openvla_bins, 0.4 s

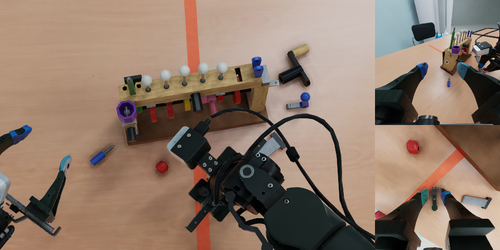R 39 90 916, -20 10 97, 64 -74 21, 23. L -188 31 792, 57 -75 34, 82 57 -10, 60. Camera 918, 0 -30 -95

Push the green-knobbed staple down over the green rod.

127 128 128 129 128 128 0 128 128 128 128 128 128 166
